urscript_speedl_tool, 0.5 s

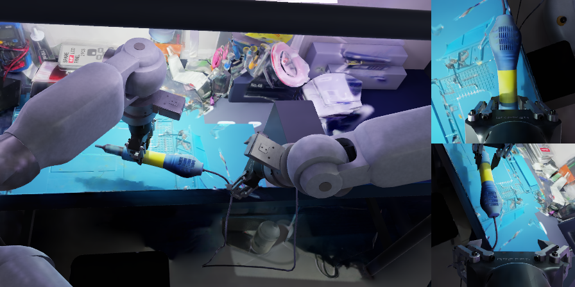R 150 736 498, -28 80 53, 36 -42 83, 102. L -58 798 541, 3 100 8, -22 8 -97, 35. Camera 864, 12 80 60, 99 -14 0

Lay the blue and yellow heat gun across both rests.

speedl(in_tool([0.000, 0.000, 0.000, 0.00, 0.00, 0.00]), a=5) # right
rq_move(0) # right
speedl(in_tool([0.106, -0.040, 0.005, -0.08, 0.02, 0.14]), a=5) # left
rq_move(254) # left
